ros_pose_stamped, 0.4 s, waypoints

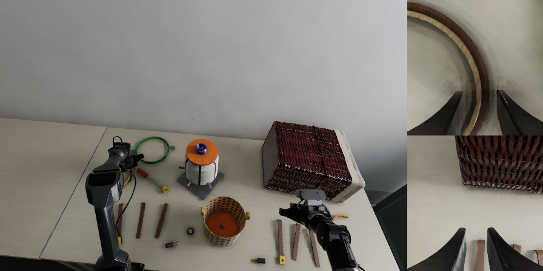R 233 -298 214, 67 3 -74, -2 -100 -5, 18. L 457 417 25, 19 15 -97, 61 -79 0, 31. Camera -111 36 962, 66 2 -75, 6 -100 3
right_pose: {position: {x: 0.2332, y: -0.2984, z: 0.2142}, orientation: {x: -0.934, y: 0.016, z: -0.357, w: 0.020}}
right_gripper: {position: 0.0181}
left_pose: {position: {x: 0.4567, y: 0.4169, z: 0.0250}, orientation: {x: -0.940, y: -0.320, z: -0.114, w: 0.039}}
left_gripper: {position: 0.0306}

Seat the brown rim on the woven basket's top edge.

right_pose: {position: {x: 0.2333, y: -0.2984, z: 0.2143}, orientation: {x: -0.934, y: 0.016, z: -0.358, w: 0.020}}
right_gripper: {position: 0.0172}
left_pose: {position: {x: 0.4642, y: 0.4207, z: 0.0130}, orientation: {x: -0.938, y: -0.321, z: -0.119, w: 0.043}}
left_gripper: {position: 0.0296}
